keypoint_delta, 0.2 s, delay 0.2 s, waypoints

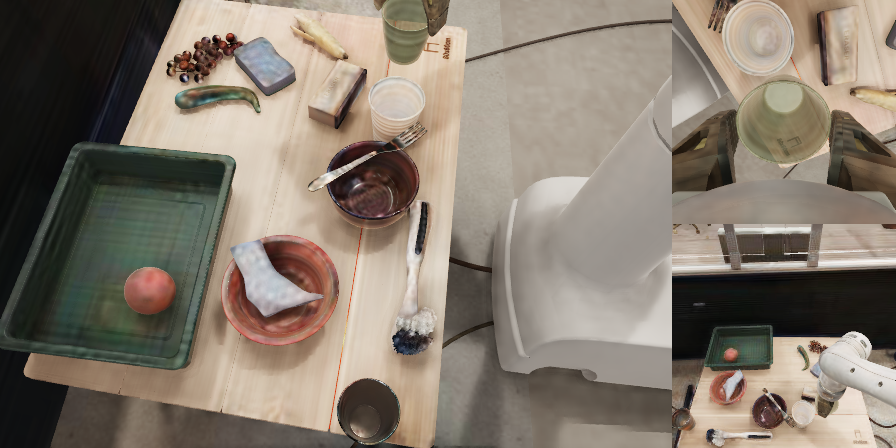R 104 553 632, 0 100 0, -81 0 59, 81. Camera 760, 0 89 46, 100 0 0

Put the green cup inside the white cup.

R488508432490500508510500492
